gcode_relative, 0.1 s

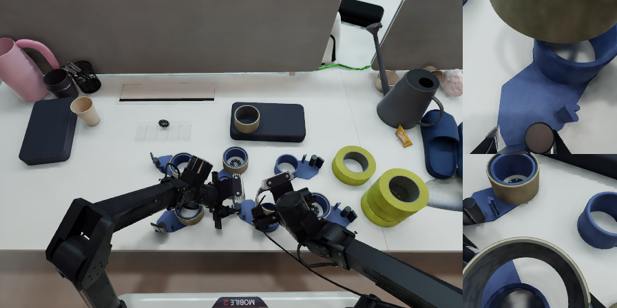R 284 -97 121, 69 28 -67, 37 -93 -1, 85. L 302 5 42, 5 -70 -72, -100 -8 1, 39. Camera -8 -1 849, 51 2 -86, 0 -100 -2

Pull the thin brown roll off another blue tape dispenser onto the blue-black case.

T1 G91 G1 X27.0 Y-12.1 Z-2.4 A-0.1 B0.3 C-1.5 S70.4
T2 G91 G1 X0.7 Y2.6 Z-3.3 A0.9 B-0.1 C0.5 S59.6
